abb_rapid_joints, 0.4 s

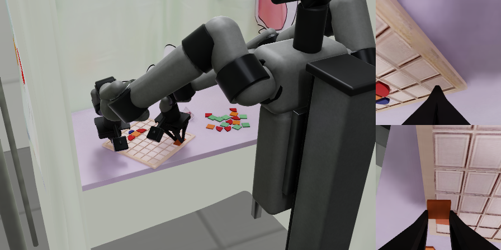R joints -51 -9 -82 -63 -34 44 -81, 432 83 27, 0 -25 -97, 89 44 -11, 24. L joints -36 37 -37 -71 -115 -53 -12, 539 274 18, 36 -3 -93, 9 100 0, 0. Camera -724 656 867, 76 -40 -52, -46 -89 0
T_ROB_R: MoveAbsJ [-51.0,-9.2,-81.6,-63.1,-33.5,44.0,-80.8], vmax, fine, tool0;
T_ROB_R: g_MoveTo 23.8;
T_ROB_L: MoveAbsJ [-36.2,37.2,-37.2,-71.0,-114.5,-52.6,-12.3], vmax, fine, tool0;
T_ROB_L: g_MoveTo 0.0;

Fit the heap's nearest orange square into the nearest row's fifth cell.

T_ROB_R: MoveAbsJ [-51.0,-9.3,-81.6,-63.2,-33.6,43.6,-80.2], vmax, fine, tool0;
T_ROB_R: g_MoveTo 18.9;
T_ROB_L: MoveAbsJ [-36.3,36.9,-37.1,-70.2,-115.0,-53.0,-11.8], vmax, fine, tool0;
